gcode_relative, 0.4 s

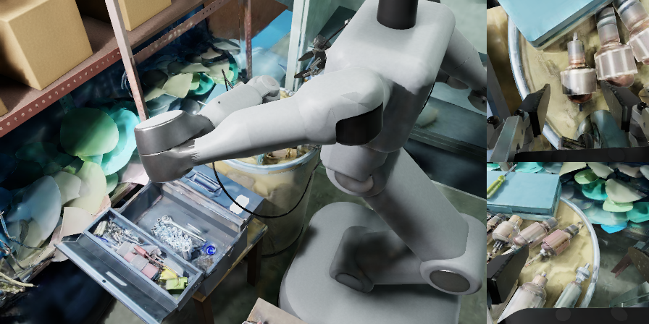R 307 -325 317, 78 22 -58, 28 -96 2, 100. L 336 -2 218, 26 -21 -94, -37 -92 10, 52. Camera -82 755 1109, 32 -58 -75, -87 -49 0

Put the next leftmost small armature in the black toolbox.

T2 G91 G1 X1.4 Y-1.3 Z-9.6 A0.0 B0.0 C0.0 S52.9
